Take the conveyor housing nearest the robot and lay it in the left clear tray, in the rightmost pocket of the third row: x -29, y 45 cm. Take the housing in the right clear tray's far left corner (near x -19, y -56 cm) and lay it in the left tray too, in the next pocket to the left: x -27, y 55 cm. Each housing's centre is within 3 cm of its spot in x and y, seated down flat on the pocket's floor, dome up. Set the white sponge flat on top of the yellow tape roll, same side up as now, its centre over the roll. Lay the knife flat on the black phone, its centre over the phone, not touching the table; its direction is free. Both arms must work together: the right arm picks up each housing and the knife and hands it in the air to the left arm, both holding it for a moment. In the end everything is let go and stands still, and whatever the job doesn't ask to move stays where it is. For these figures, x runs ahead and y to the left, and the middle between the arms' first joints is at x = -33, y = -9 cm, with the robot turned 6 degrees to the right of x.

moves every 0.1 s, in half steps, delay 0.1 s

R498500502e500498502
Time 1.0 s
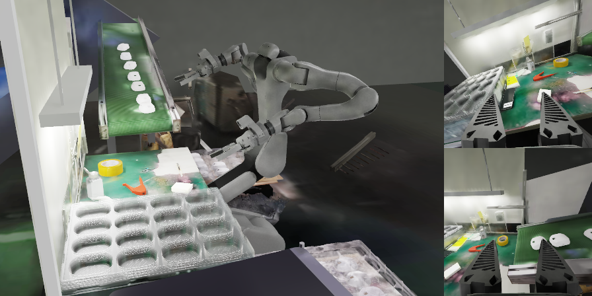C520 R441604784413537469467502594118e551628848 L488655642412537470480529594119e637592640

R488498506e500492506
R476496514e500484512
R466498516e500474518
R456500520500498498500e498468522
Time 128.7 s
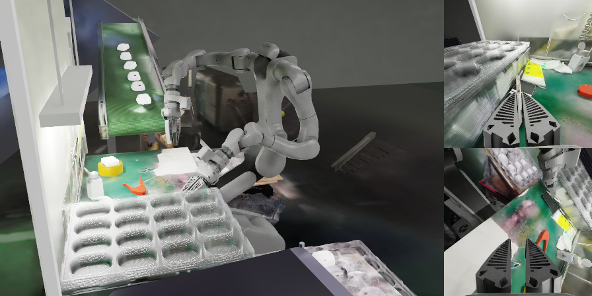C520 R441662707501589454452460422041e470592827 L457686608433553449440500580013e594653665

hold
L498502500
L498504500
L496512498
L492518498
L494522496
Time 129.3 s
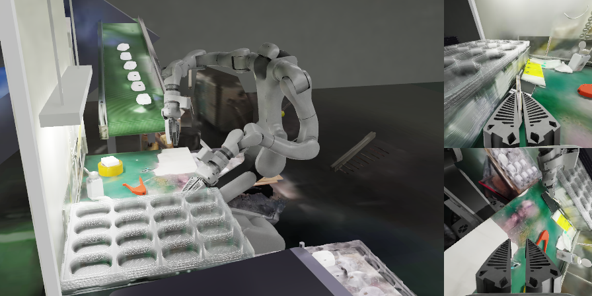C520 R441662707501589454452460422041e470592827 L456688608433554449440500580013e594653664

L494522494
L494522492
L494522494
L494520494
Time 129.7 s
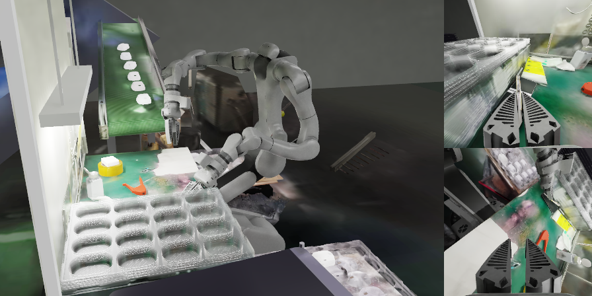C520 R441662707501589454453460422041e470592827 L455692607433554449440500580013e594653664

L494520494
L496514496
L496510496
L498504498
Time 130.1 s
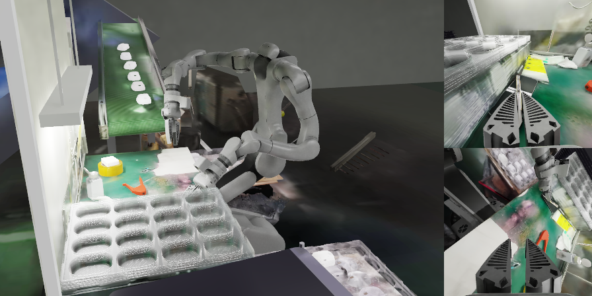C520 R441662707501589454453460422041e470592827 L454695606433554449440500580013e594653663

hold
hold
hold
hold
hold
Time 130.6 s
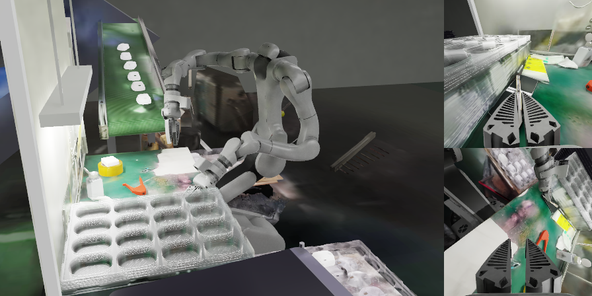C520 R441662707501589454453460422041e470592827 L454695606433554449440500580013e594653663

L500500498500502500526
L500500500500502500526
L502502498500500500516
hold
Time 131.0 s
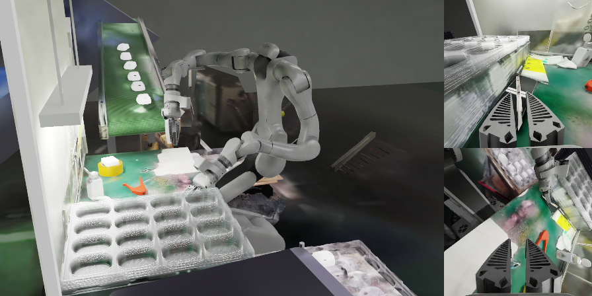C520 R441662707501589454453460422041e470592827 L453695606432553450441500580036e594653663

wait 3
L502496500
L504492502
L508484504
L512478508
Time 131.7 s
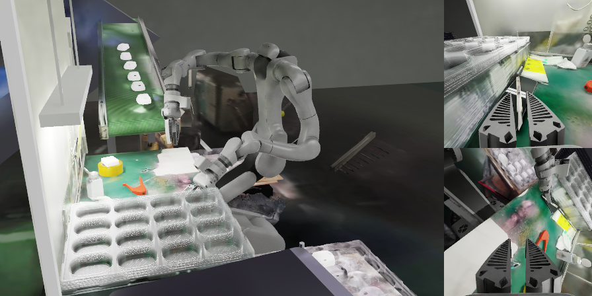C520 R441662707501589454453460422041e470592827 L454694606432553449441500580037e594653663

L510484506
L510484506
L512480506
L510482506
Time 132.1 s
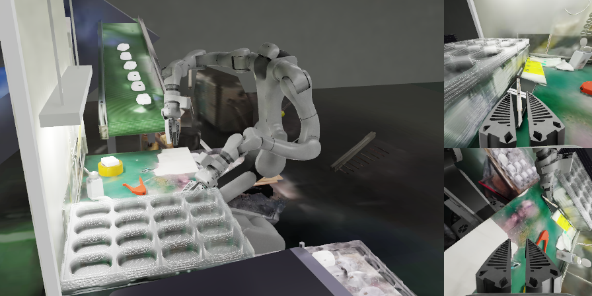C520 R441662707501589454453460422041e470592827 L456689608432553449440500580037e595653664

L510482506
L512478508
L508486506
L506492504
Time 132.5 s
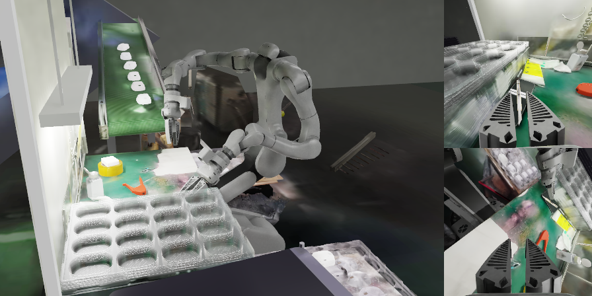C520 R441662707501589454453460422041e470592827 L457686609432553449440500580037e596653665

L506492504
L504494502
hold
hold
